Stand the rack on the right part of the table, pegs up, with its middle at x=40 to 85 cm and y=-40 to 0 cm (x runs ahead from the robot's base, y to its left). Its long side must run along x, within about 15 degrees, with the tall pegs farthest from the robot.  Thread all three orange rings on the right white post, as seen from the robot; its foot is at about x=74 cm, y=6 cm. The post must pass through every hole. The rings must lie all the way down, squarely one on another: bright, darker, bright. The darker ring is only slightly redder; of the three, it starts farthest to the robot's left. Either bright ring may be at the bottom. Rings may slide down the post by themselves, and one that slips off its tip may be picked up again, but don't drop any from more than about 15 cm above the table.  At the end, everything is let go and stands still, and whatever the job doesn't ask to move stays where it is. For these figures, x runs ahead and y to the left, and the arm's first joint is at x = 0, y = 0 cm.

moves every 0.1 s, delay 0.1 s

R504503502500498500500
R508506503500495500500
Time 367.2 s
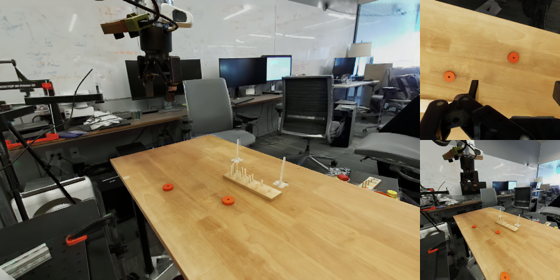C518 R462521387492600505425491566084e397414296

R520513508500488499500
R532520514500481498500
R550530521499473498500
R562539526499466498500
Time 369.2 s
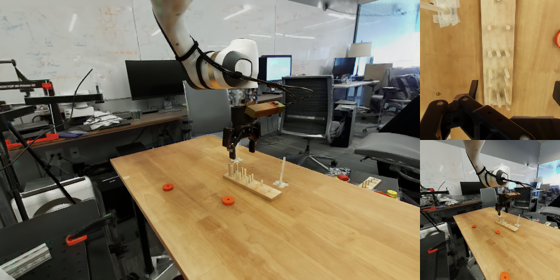C518 R521572411500600500421500439084e451442338

R506498503
R505498502
R504499502
R503500502
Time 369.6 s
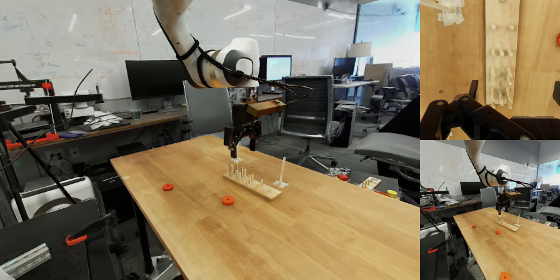C518 R522571411500600500422501437084e451442338

R501501501
hold
hold
hold
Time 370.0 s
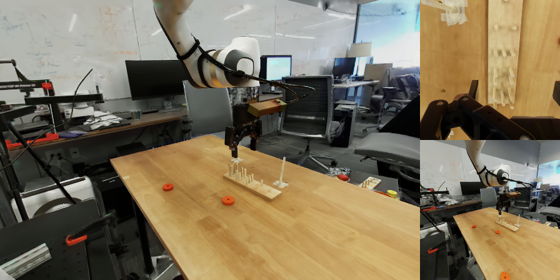C518 R522571412501600501422501437084e452442337

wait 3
R501504500
R501509500
R503523499
R504536498
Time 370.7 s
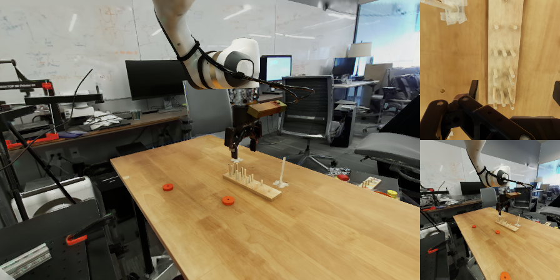C518 R522573412501600501423501437084e453444338

R506550498
R508559497
R509555498
R510547499
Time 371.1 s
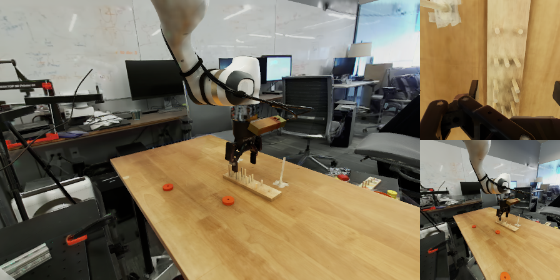C518 R522588411500600502423501437084e457450341

R509531500
R509519500
R507508500
R506501499
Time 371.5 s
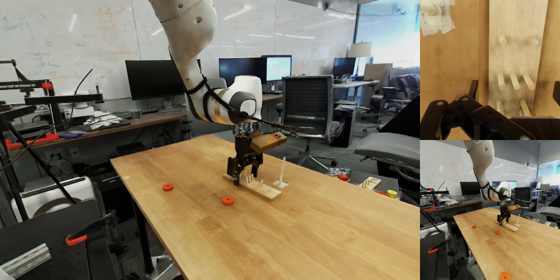C518 R523597411500600502422501437084e460457343

R505499499
R504499498
R503499497
R503500497
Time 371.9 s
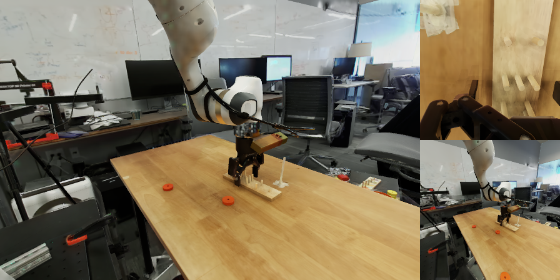C518 R524597411500600502422501437084e460457343

R502500497
R501500498
hold
hold
